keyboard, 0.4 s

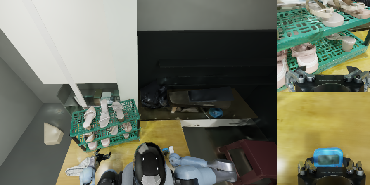R 287 1370 434, -5 87 49, 99 0 10, 72. L -310 1175 384, 17 61 77, 98 1 -22, 103. Camera 1394, 0 72 69, 100 0 0

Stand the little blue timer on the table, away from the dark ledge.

R> r5 s3 z13 L> a22 r8 s4 i3 q1
